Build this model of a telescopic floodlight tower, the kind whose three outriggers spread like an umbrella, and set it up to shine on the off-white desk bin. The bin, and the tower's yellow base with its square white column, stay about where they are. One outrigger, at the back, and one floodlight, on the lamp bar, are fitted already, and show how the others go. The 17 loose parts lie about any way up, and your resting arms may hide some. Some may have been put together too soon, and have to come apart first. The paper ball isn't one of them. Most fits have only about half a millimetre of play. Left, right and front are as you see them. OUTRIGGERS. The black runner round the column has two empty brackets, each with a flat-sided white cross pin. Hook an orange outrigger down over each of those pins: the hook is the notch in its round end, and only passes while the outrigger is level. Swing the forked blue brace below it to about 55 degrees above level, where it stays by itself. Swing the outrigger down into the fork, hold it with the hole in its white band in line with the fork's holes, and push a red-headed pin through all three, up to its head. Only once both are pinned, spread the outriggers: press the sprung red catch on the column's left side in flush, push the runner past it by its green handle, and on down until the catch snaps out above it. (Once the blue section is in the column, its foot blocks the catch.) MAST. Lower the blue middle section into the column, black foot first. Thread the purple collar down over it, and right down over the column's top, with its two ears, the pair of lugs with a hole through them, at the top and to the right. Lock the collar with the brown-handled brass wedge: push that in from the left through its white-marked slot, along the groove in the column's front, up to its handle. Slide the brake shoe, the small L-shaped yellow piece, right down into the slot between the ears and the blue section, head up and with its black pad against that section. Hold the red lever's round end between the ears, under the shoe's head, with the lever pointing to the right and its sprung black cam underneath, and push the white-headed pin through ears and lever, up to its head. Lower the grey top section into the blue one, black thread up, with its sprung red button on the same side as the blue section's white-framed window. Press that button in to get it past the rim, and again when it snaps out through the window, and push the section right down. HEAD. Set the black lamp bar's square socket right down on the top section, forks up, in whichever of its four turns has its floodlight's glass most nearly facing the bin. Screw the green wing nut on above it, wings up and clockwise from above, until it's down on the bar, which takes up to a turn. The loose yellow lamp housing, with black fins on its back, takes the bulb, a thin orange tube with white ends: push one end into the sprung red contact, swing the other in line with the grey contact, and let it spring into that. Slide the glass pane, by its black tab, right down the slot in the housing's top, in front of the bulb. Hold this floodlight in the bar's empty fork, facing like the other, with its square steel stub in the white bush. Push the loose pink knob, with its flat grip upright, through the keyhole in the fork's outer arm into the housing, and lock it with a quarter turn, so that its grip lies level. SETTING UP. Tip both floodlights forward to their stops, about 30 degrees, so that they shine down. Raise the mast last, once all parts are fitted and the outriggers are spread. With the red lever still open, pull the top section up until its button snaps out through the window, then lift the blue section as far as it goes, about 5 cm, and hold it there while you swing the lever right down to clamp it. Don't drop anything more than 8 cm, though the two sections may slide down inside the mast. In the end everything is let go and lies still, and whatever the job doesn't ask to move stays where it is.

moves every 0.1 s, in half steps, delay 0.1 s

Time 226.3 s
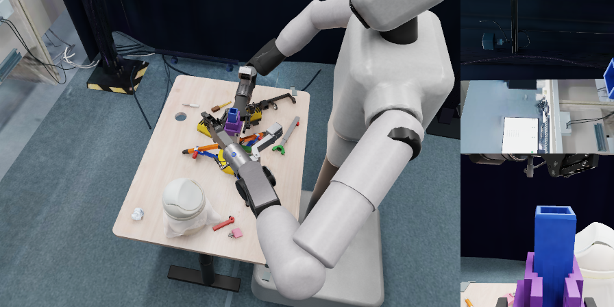C553 R505729450478500403403500522062e572671519 L483694431447501585507600502018e533653308

R512514555508506495500
R512520553511508493460
R514528561517512491460
R517534569521512490468
